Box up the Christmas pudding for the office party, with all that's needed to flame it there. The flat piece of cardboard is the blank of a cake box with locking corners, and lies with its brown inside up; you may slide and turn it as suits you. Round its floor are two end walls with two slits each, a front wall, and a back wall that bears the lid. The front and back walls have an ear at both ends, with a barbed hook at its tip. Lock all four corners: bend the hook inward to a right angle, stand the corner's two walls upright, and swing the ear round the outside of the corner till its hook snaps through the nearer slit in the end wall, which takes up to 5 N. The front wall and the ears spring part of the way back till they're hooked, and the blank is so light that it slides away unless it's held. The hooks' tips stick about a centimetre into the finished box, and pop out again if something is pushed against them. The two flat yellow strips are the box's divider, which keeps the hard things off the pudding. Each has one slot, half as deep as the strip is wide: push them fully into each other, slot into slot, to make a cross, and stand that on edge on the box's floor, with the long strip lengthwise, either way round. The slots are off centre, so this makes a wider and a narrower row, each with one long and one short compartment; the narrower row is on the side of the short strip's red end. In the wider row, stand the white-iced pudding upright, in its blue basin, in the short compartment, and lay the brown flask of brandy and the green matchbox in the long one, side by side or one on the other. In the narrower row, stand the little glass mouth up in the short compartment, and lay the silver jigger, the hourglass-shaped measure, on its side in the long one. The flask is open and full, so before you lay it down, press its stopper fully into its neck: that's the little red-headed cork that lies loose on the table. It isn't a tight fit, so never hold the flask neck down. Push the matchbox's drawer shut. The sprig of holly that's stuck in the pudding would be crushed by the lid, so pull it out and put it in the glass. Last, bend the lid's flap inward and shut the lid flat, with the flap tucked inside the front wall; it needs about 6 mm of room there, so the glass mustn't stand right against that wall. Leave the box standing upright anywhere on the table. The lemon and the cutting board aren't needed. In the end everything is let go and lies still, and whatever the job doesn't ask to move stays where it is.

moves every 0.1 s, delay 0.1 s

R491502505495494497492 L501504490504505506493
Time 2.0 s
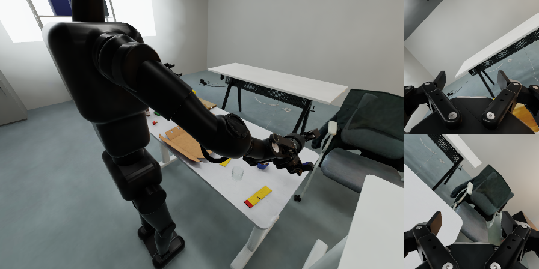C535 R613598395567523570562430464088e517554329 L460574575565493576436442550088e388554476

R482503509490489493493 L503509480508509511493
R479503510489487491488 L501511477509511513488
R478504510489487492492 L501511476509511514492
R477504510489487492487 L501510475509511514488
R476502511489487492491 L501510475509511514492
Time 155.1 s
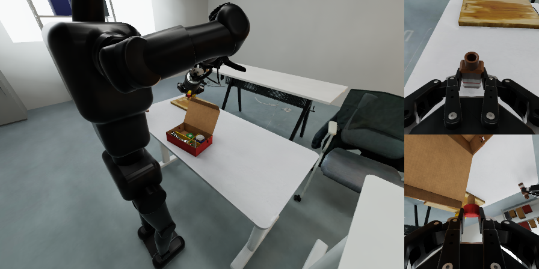C535 R485580463480572567402485487023e521503370 L402627525557556560426501568036e346535468

R500491500 L510482493501511501490
R501491500502499499490 L511487492501508501490
R500490499502498498490 L521485483500510500490
R500490500502498498490 L520484486500509499490
R500490499502498498490 L520485486500508500490
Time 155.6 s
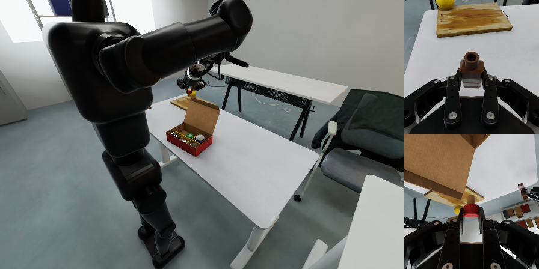C535 R486575463480570569402489484023e522500368 L411618518567556548442501581036e345526470

R501489499502498498490 L523485482500509500490
R500490499 L522486485501507500490
R500490499502499499490 L521488485501506500490
R500489499502498498490 L525486481500508500490
R500490500502498498490 L521488484500507500490
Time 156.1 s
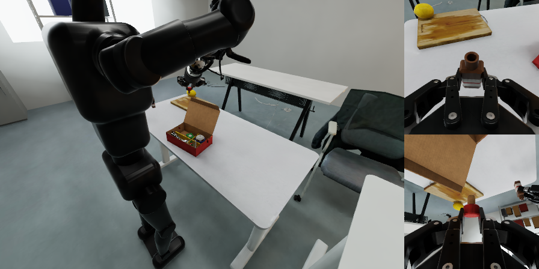C535 R486570462481568570402492481023e522497366 L422612510573557539453501588036e346522472

R500490500502498498490 L522487486501506499490
R500489499502498498490 L526487483501507500490
R500490499 L523487485500506499490
R500490499502499498490 L523487485500506499490
R500489499503498498490 L525487481501507500490
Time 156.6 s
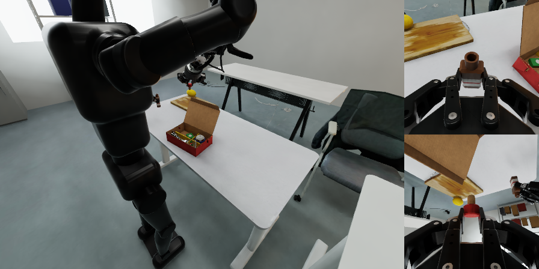C535 R487565462481567572402496478023e522495364 L433607501577557530463501593036e347520473

R500490500502498499490 L524487484501506499490
R501490499502499499490 L524488484500505499490
R501488499502498498490 L527487481500506499490
R501490499502498498490 L525487483500506498490
R500495500 L524488484500506499490
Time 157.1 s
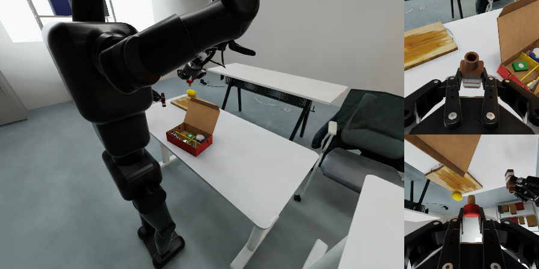C535 R487560462481564574403499475023e522493361 L445602492579557522473501596036e349521474

L527488481500506500490
L525487483500505498490
L525487482500506498490
L526488480501507499490
L525487483501506498490
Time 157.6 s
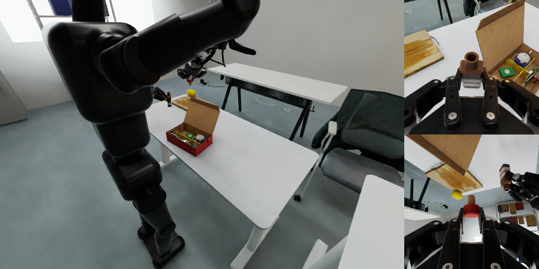C535 R487559462481564574403500475023e522492361 L456597484581557514483501599036e352525476

L525487482500505499490
L528486480500506499490
L525486482500506498490
L524487483500506499490
L527486480499507499490
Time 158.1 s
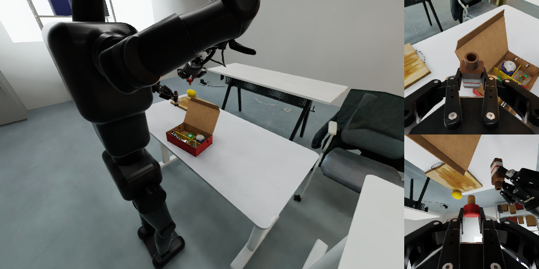C535 R487559462481564574403500475023e522492361 L468592475582557506493500600036e358532478

L525486482499506498490
L525487482500506498490
L524488482500506499490
L523487483500506499490
L514492491500503499490
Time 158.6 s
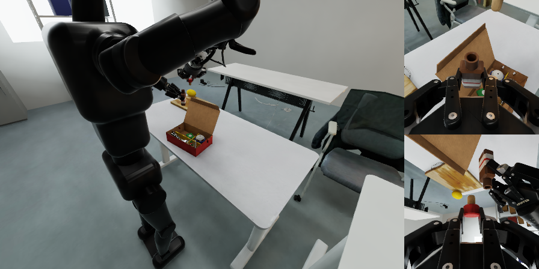C535 R487559462481564574403500475023e522492361 L480587466582557496504500600036e367537481

L511494493500502499490
L510495492500503500490
L511493492500503500490
L510495493499503500490
L508496495e510493505
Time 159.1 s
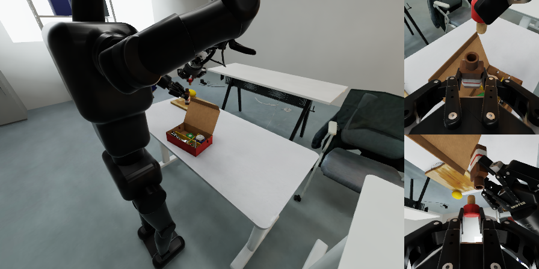C535 R487559462481564574403500475023e522492361 L486584462582556492509500600036e373539482

L506496496500502500490e509491506
L506495498
L506496498
L506497495500502500490
L504498497e505493504
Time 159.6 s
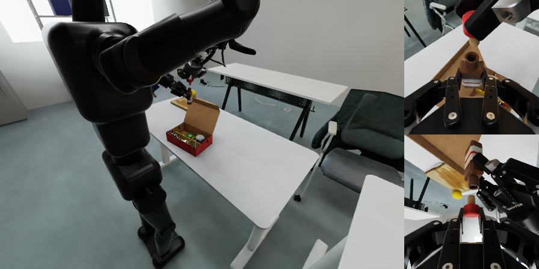C535 R487559462481564574403500475023e522492361 L489582460582557490512500599036e377537484

L502499500e503493503
L501498503
L500499502
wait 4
R500504500
R500508501
